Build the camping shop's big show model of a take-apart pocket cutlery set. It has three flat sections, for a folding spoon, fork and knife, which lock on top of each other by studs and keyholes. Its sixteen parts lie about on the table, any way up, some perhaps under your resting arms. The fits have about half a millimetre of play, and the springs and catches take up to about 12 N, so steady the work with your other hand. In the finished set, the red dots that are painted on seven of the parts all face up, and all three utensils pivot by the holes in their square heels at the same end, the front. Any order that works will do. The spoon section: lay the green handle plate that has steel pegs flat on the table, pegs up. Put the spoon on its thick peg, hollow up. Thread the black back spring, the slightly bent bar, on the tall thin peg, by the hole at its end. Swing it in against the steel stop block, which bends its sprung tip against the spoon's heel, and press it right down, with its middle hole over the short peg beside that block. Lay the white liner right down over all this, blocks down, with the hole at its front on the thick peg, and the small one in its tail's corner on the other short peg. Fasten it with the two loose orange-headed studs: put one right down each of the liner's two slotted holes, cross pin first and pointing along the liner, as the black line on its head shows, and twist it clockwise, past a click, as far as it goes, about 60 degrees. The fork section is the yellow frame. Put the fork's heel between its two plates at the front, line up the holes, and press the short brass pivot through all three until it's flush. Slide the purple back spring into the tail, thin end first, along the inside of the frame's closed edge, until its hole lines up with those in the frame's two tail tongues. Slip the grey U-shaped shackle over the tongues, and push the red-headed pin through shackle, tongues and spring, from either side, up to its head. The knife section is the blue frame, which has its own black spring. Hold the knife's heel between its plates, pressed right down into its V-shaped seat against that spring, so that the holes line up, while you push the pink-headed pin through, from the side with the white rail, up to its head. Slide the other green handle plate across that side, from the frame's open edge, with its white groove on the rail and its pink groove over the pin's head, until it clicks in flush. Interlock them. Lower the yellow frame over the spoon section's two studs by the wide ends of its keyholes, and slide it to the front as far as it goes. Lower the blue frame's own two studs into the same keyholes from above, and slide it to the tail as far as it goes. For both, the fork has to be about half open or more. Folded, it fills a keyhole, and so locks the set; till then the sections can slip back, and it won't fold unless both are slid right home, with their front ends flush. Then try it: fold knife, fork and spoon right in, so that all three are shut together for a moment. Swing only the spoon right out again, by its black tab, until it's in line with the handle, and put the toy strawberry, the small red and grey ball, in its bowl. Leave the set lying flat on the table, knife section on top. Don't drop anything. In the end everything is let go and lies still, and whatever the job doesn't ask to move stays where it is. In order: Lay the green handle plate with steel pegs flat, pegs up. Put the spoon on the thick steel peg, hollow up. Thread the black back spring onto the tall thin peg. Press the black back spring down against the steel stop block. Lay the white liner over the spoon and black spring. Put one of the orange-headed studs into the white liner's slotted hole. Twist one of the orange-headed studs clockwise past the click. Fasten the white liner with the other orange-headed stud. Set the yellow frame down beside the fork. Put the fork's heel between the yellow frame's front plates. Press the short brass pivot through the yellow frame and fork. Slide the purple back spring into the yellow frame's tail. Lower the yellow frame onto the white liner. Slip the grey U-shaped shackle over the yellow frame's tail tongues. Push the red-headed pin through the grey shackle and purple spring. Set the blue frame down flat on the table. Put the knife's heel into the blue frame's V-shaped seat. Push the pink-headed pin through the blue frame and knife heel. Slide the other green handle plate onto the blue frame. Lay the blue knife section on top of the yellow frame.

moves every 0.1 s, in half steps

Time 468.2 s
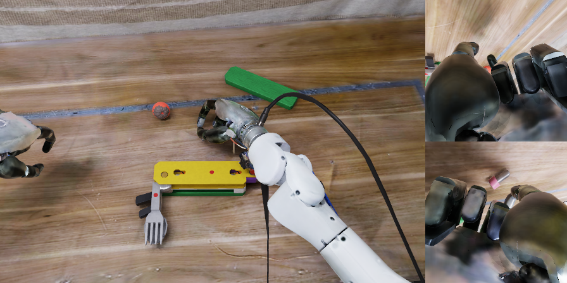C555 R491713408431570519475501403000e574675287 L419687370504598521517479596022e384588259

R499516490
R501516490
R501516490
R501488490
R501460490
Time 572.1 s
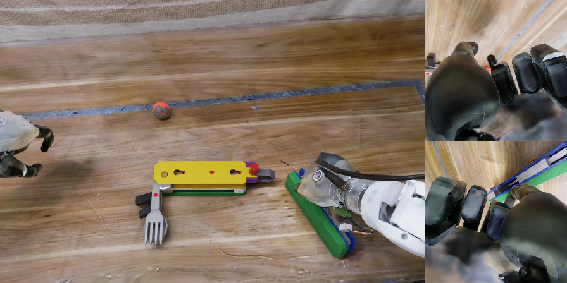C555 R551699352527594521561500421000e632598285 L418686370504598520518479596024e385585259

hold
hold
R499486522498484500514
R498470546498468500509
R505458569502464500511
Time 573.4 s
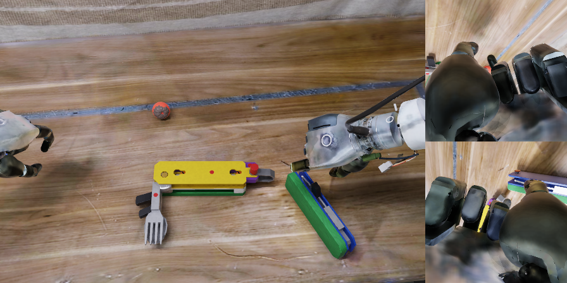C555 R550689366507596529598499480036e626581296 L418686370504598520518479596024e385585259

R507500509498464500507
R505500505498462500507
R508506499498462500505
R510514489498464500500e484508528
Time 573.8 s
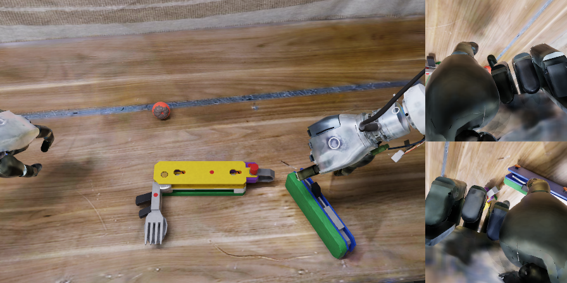C555 R551690365500596528600499504044e621578303 L418686370504598520518479596024e385585259

R509520481498464500500e489516523
R506524471498466502500
R506524469498470502500
R503518474498476502500
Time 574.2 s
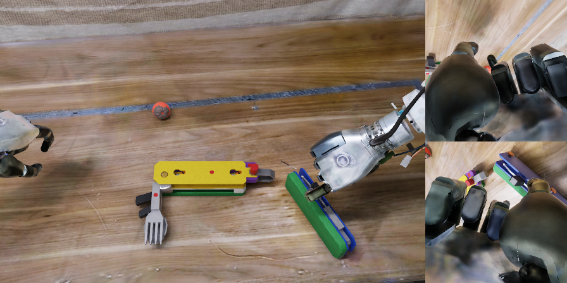C555 R553695359492596526595499530044e619581306 L418686370504598520518479596024e385585259

R505516478498482500500
R504516482498486500500
R504516482498490500500
R504512486500492500500e504514501
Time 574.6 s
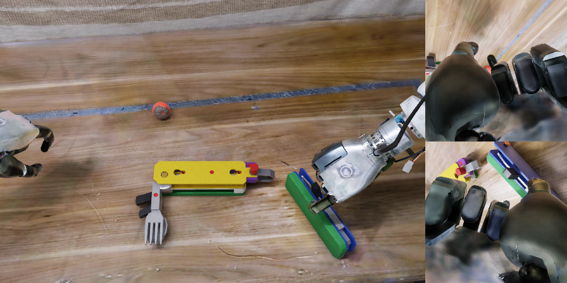C555 R554697356490597524592499539044e618582308 L418686370504598520518479596024e385585259

R502510486500492502500e504514499
R498506488498492502500
R499506490500490502500
R501506492500492500500
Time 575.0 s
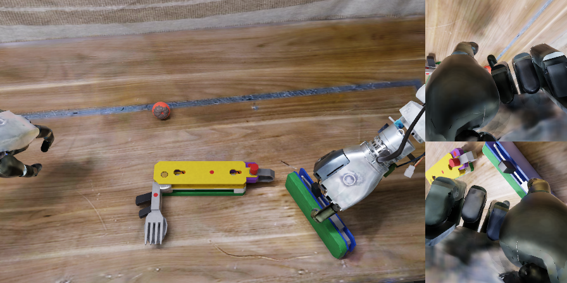C555 R554699353488597523589500545044e618583308 L418686370504598520518479596024e385585259

R501504496
hold
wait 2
R499520504
R497538510
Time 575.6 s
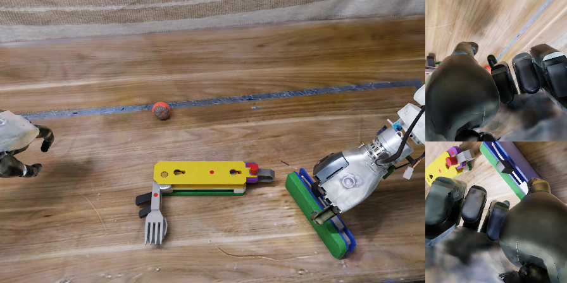C555 R554702353488597523589500546044e618584310 L418686370504598520518479596024e385585259

R494548511
R494546513
R497528510
R497518508
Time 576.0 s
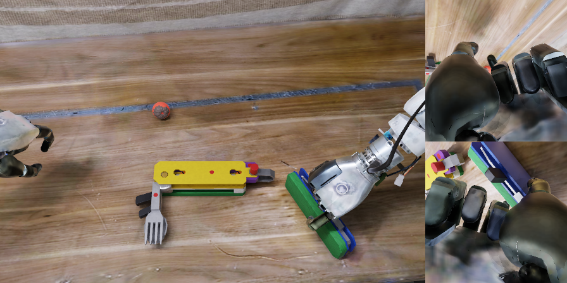C555 R554709354489597522589500546044e615588314 L418686370504598520518479596024e385585259

R495514507
R495510505502500502460
R497502504502500500460
R499498504502500500469
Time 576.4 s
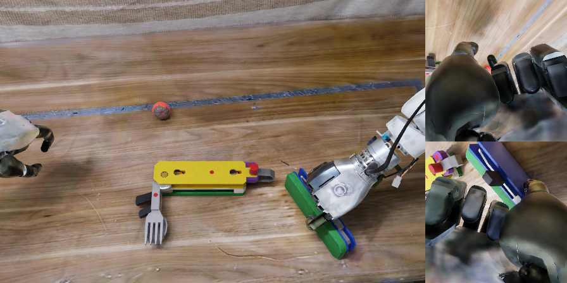C555 R554711355488597523589500546033e614589314 L418686370504598520518479596024e385585259

R499498504502500500469
R499498504500500500469
R499470504
R499442504
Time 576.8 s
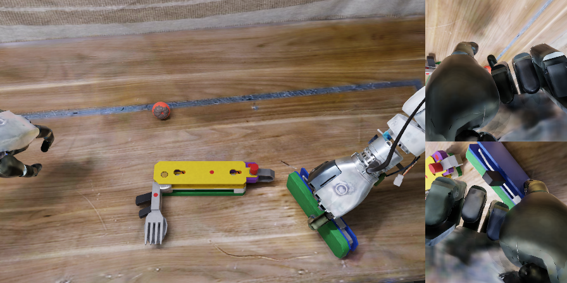C555 R554708354489597522589499546034e615588314 L418686370504598520518479596024e385585259

R493450505
R493478505e510498489
Re507506493
R496496501
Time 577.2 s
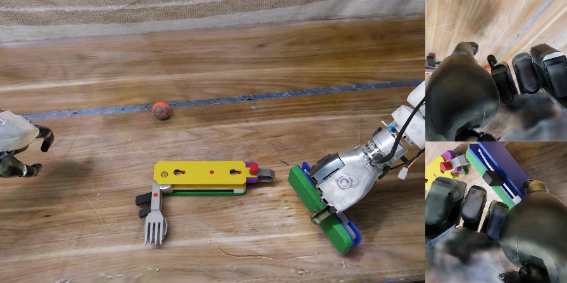C555 R554705355489597522589499546034e617587311 L418686370504598520518479596024e385585259

R494494503
R494494503
R494494503
R496496503
R496496503
R496494503
R495494505
R495494505
R494494503
R481488508505508509490 L527488506494494499510
R468482510510516515490 L553476509486488498510
R462476509510518517490 L575462512484490498505
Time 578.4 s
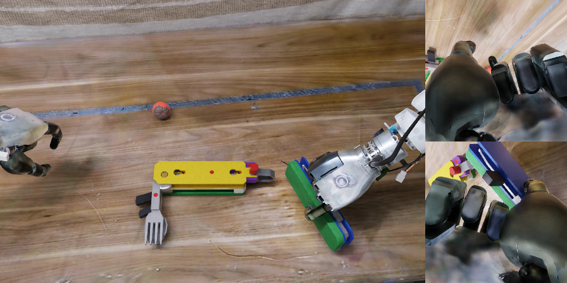C555 R551703356485595527592503540034e620588308 L424685371504599514511486598032e385584261

R461476505510516517490 L577458514486490498510
R461476507510516517490 L577460514486490498510
R463478505510518517490 L575464512486490498505
R463476505510518517490 L575464514486490498510
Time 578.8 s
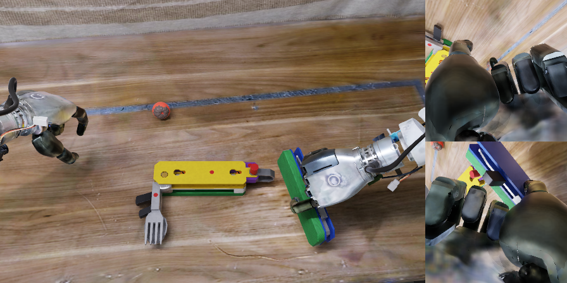C555 R545700357479591536595511528034e625591301 L437678373505600503501497600043e387578267

R461476505510518519490 L575466512486490498510
R461476505510516519490e513506476 L575468510484492500505
R463478505510516517490e511504477 L575468510484492500509
R465480503508518515490 L577466512486490498509
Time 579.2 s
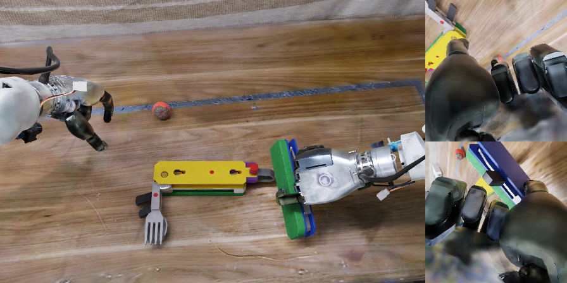C555 R538696359474586545596520518034e629593295 L451672375507599492492508599055e393572277

R463480503508518517490 L577468512486490498505
R461478505510516517490 L575470510484490498507
R463478505510518517490 L575468514484490498507
R463478503508518517490 L572466518486490500500
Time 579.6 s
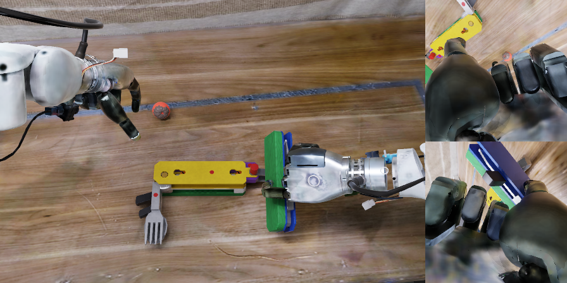C555 R532693360471580553595530507034e631598290 L464666376510598481484520597063e401567288

R464478501508516517490 L573466516486490500500
R463478503510516519490 L575466516486490498500
R465480503510518517490 L573468516486490498500e554494548
R466482502508518517490 L573468516484488498500
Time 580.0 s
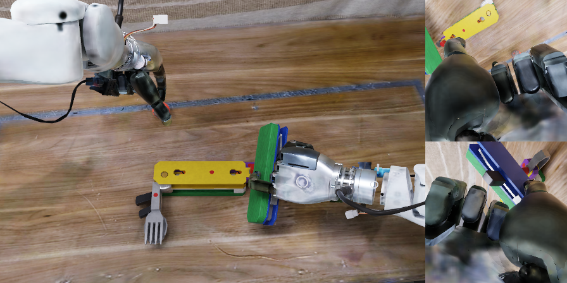C555 R526689362470572562591540497034e631601290 L477660378513595471476531592063e412563297

R462478501508516517490 L575468514484488496500
R461478503510516517490e485510538 L575468516486488496500
R457472508512520520490e475520555 L562494504488490498500
R451474506513524524490 L551518495492494499500
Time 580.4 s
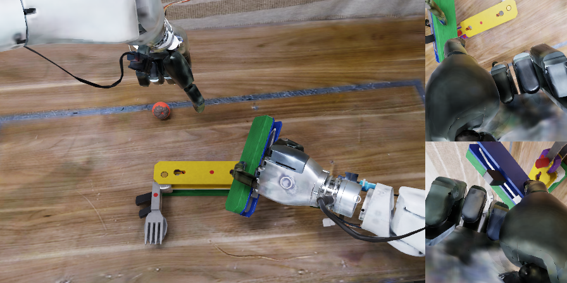C555 R519685364471564572585552488034e627605298 L490656380517592464469540587063e423563304

R447474503513526526490 L527522492
R445470503513526526490 L510510497
R449468505513526526490
R448468509515526526490
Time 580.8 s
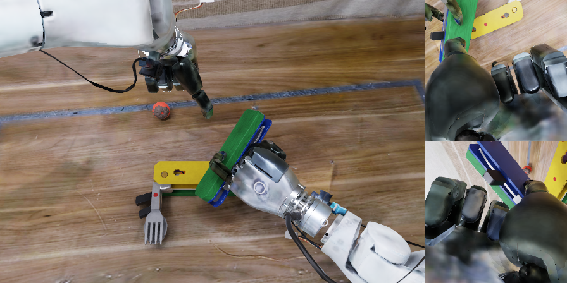C555 R508680364476552582572566479034e616620310 L492658379517591463469541586063e425564306

R452472514515526526490e442616514
R452472516513528526490e449624487
R478480517508520517490
R476474515508516517490
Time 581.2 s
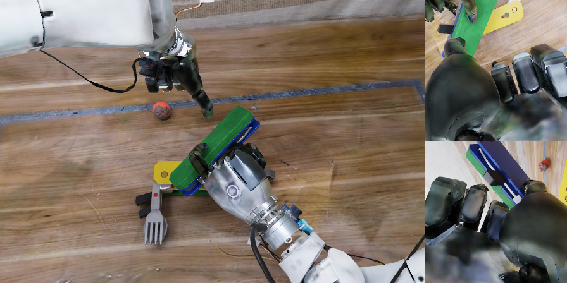C555 R501677366482543588559576474034e606639310 L492658379518591463469541586063e425564306

R478474515510518517490
R466476510510516517490e467584461
R488484515507512511490e491558459
R494484513505510509490
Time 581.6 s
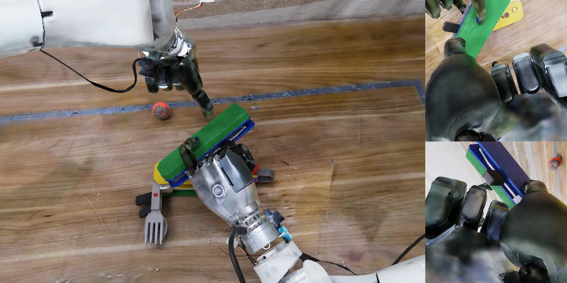C555 R496675367487538591551582473034e601652305 L492658379518591463469541586063e425564306

R487478510507510509490
R483480508507508509490e478544471
R489486509505508509490e482544465
R493488509505510509490
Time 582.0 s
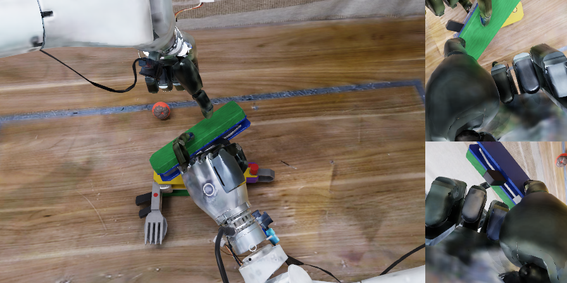C555 R493673367490535593545585473034e597659300 L492658379518591463469541586063e425564306

R489482509507510509490
R491486509505508507490
R499490508503504504490e492518481
R501490504e502510484
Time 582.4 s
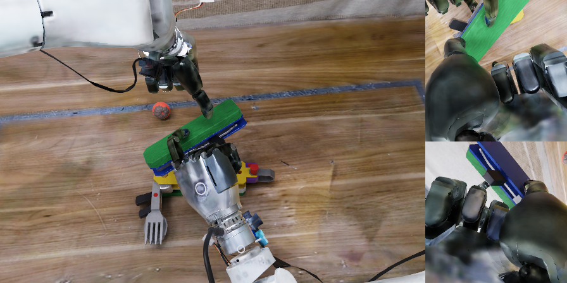C555 R491672368493532594541587473034e593663297 L492658379518591463469541586063e425564306

R504492503
R503490504
R501490504
R502490502
R502490502
R502490502
R502490502
R501490504
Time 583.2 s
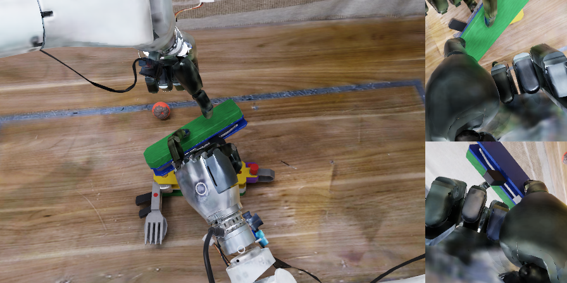C555 R491672368493532594541587473034e593664296 L492658379518591463469541586063e425564306

R502492502
R502494502
R502494502
R502496502
R502496502
R500496502
R500496502
R502496502
R502496502
R500496502
R500496502
R500496502 L503516492
R500496502 L504528486
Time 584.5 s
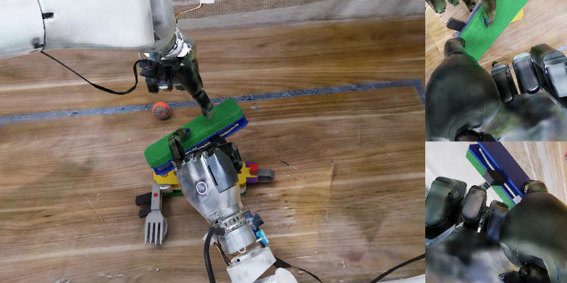C555 R491672368493532594541587473034e594664296 L493660379518591464469540586063e425565306

R500496502 L504526482
R500496502 L502522486
L501518490
L502520488
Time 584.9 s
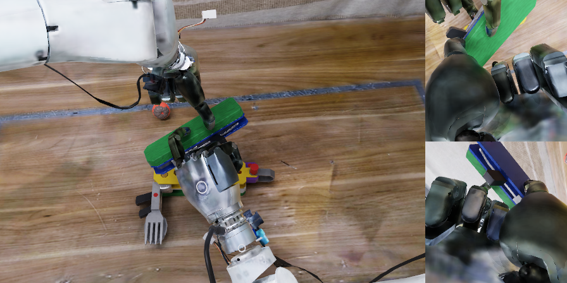C555 R491671368493532595541588474034e594664297 L493664377518591463469541586063e424567306

L501518490
L501512492
L501512492
L501514492
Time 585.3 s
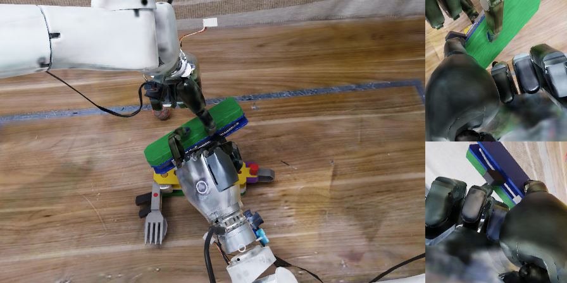C555 R491671368493532595541588474034e594664297 L494666376518591463469541586063e424568307

L501514492
L501508494498500500460
L501502496498500500460
L498500500500500500460
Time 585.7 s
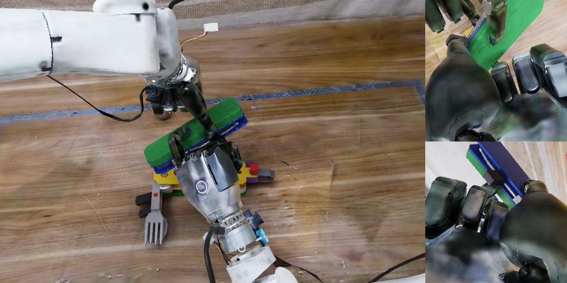C555 R491671369493532595541588474034e593664297 L494668375518591463469541586051e424569307

L498500500500500500460
L498502498500500500460
L498500498
L498500500
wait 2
R500500500500500500516
R500500500500500500516
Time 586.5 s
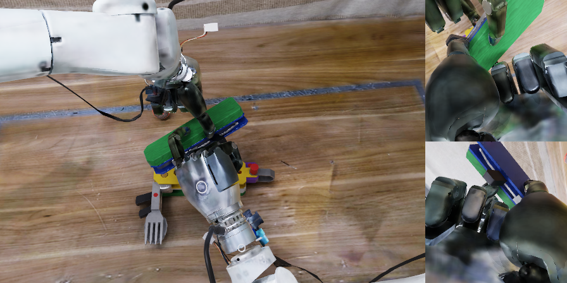C555 R491671368493532595541588474034e593664297 L494668375518591463469541586051e424569307

R500500500500500500516
R500504500
R500506498
R500506498
R500504498
R502500482
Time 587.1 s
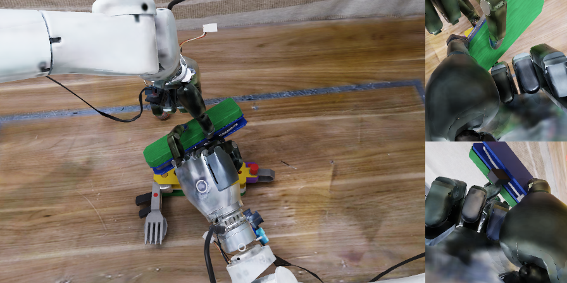C555 R491670368493531595540588474045e594664296 L494668375518591463469541586052e423569307

R504494468
R504494466
R503500480e512514469
R504502484e510514467
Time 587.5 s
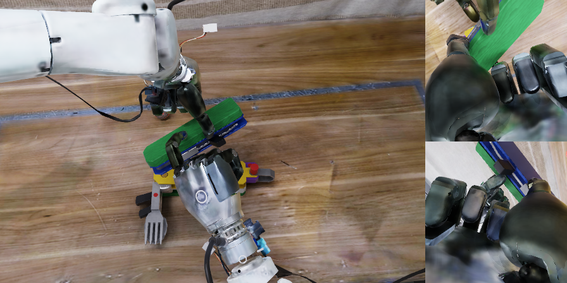C555 R491668363492531595540588475045e595665293 L494668375518591463469541586052e423569307

R506502485
R506498485
R504500486
R504502486
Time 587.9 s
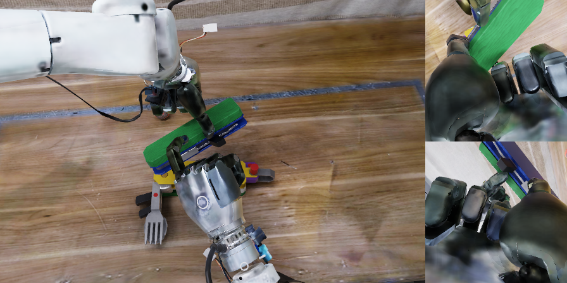C555 R492667360492531595540588474045e596667289 L494668375518591463469541586052e423569307

R504502484e509508475
R504502486e510510473
R505504493
R504504499
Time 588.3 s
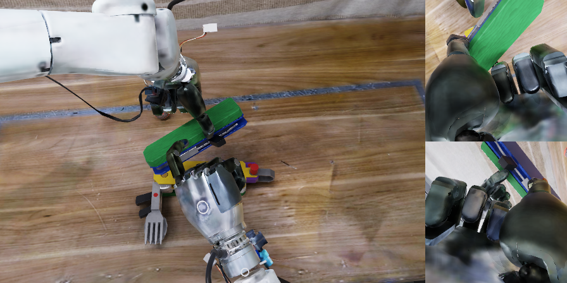C555 R492667358492531595540588474045e597668286 L494668375518591463469541586052e423569307

R504504501
R502506498
R502506498
R502506500
R502506500
R502506500
R502506500
R502506500
R502506500
R502504500
hold
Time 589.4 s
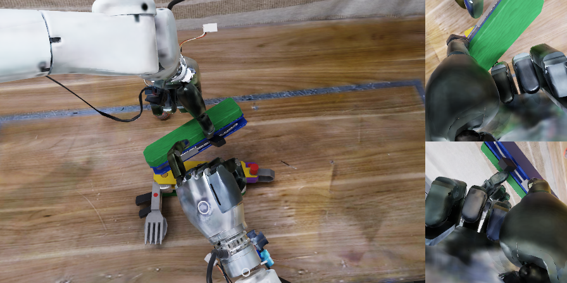C555 R492667358493531595540588474045e597668285 L494668375518591463469541586052e424569307

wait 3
R516500484487508506494
R534498470476518513494
R539494465471520518491 L500518498507508509490
R538494469471520518494 L502536498516518516490
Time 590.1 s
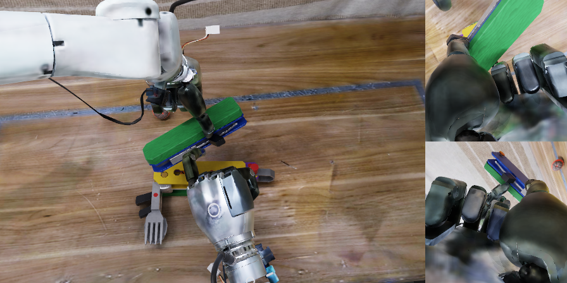C555 R498668354499544590532585459038e597671280 L493668376516592465470538587052e424569307

R539496477471520518491 L503550492517522520490
R539500481471520520494e483528433 L500556488517522522490
R538504489473520521491e479528429 L498558488517522522490
R541514493471520520494 L500558486517522522490
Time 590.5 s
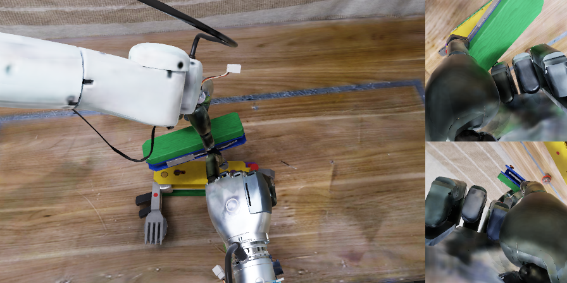C555 R506670349505564577512576436023e594676267 L494677376495598480481519596052e429571310

R542518505471520520491 L500558486517522522490
R539520511471518520494e477516448 L500558488517522522490
R538522515471516522492e475516444 L498558488517522522490
R546526516471518522495 L496558487515520522490
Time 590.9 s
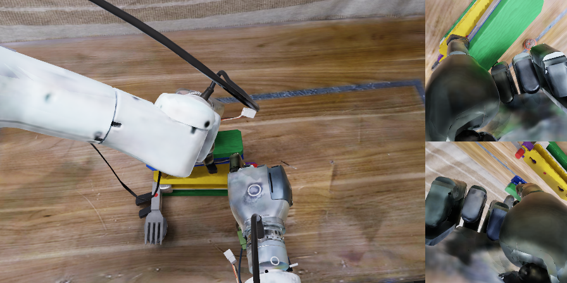C555 R514676351503579561494561421009e590678259 L494686376479598495494503600052e435575313

R546522520473518523500 L498566488508514515490
R542522522473516523500e478508471 L497574490503506508490
R541528528473514523492e476510467 L495550493
R546534530473516525492 L495524495
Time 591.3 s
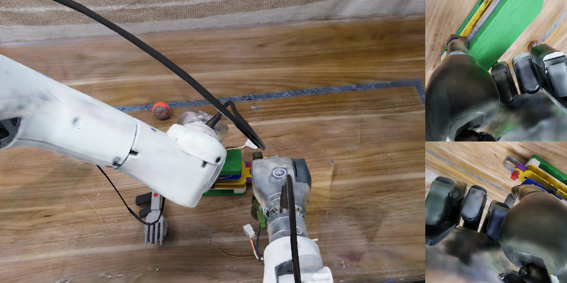C555 R521683355494590542478540411000e586680255 L494696374474597499498501600052e439581315

R547536542475516523500 L496506501
R542538548477514523500e483504504 L496504501
R531522538486510514500e475506489 L496504501e510490501
R532528536488510513500 L496504501e510488501
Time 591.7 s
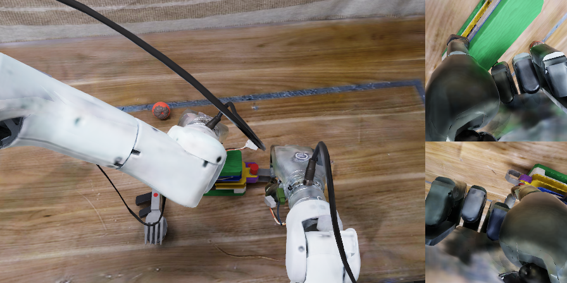C555 R526689361485594531468525408000e584680255 L494696374475597499498501600052e439581315

R528540544484508516500 L496500503
R532538547484510516500 L495498505
R534536551486510514500e489502519 L496500501
R528542550486508514500e486502516 L496502501
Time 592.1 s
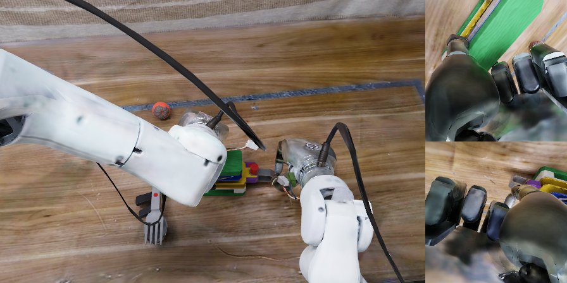C555 R530699370474595519462508408000e583680260 L495696374474597499498501600052e440580315

R528542546486508512500 L496502501
R522526533493506509500 L496502501
R512526518 L494502503e508488499
R505530507 L494502503e510488499
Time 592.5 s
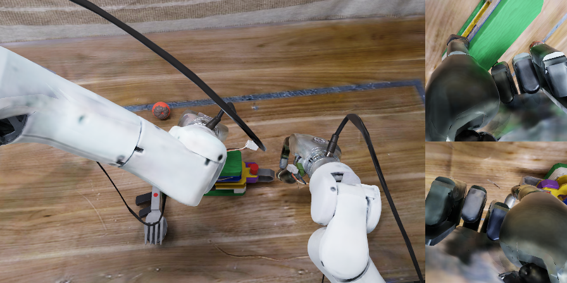C555 R534705375469594515459502409000e583680261 L494697374474597499498501600052e441580315

R502534500 L496498503
R502526502 L497498504
R502520502498502502500
R502516502
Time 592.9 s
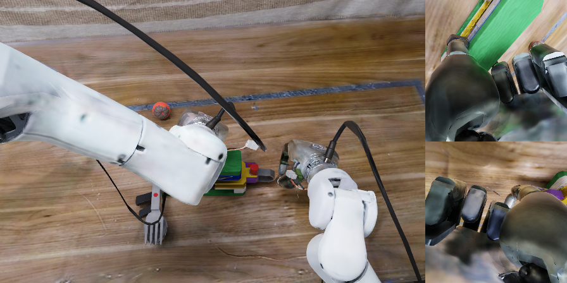C555 R534710375469594515459501409000e582681260 L494696374474597499498501600052e441579315

R496508501
R490502501
R484500500
R482500500 Le508488499
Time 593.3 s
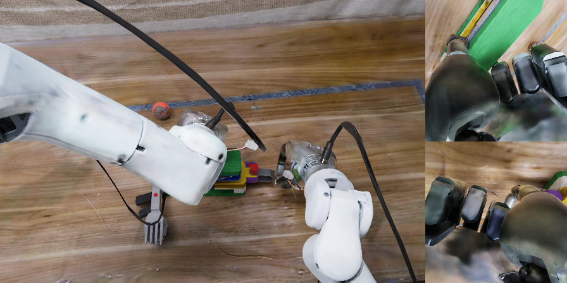C555 R533710376469594515458501409000e581681260 L494697374474597499498501600052e441579315

R488500498 Le508488499
R490500499 L499498504
R492500499 L499496504
R492500499
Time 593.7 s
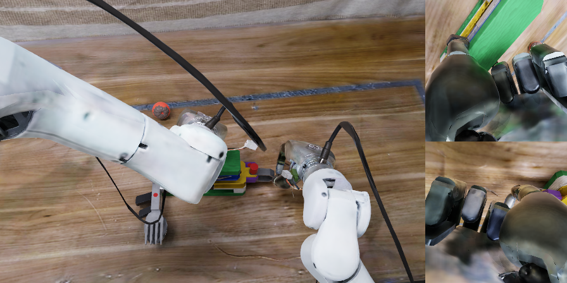C555 R532710376469594515458501409000e581681260 L494697374474596499498500600052e443577315

R492500499
R492500499
R492500499
R492502497
R494502497
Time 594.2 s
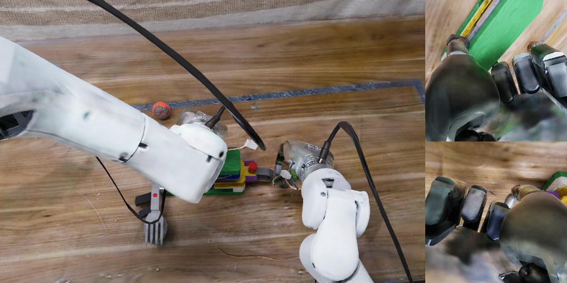C555 R532710376469594515458500409000e580681260 L494696374474596499498500600052e443577315

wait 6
L500502500
L498504502
L498506502
L496508501
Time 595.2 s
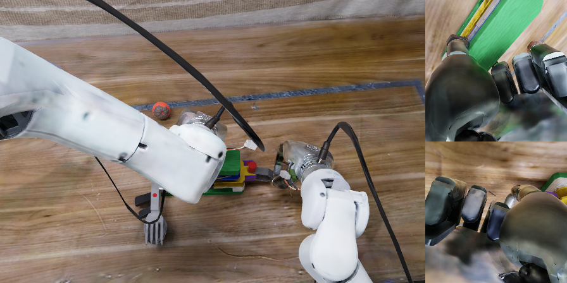C555 R531710376469594515458500409000e580681260 L494697374474596499498500600052e442577315

L498510502
L500510500
L500508500
L502508500
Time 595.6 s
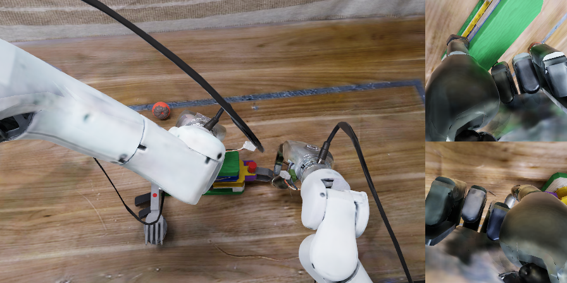C555 R531710376469594515458500409000e580681260 L493698374474596499498501600052e442578315

L500508500
L500508498
L502506498e512500502
L502506498e512498502
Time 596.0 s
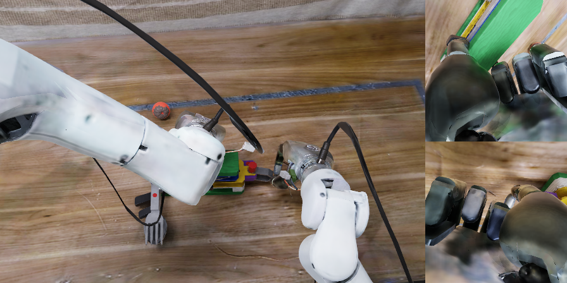C555 R531710376469594515458500409000e580681260 L493699375474596499498500600052e443579315

L502504498
hold
hold
hold
hold
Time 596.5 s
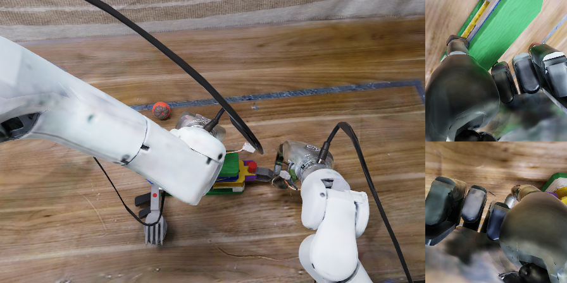C555 R531710376469594515458500409000e580681260 L493699375474596499498500600052e444578315

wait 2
L502504500502500500490
L502506500
L508504501
L512502500
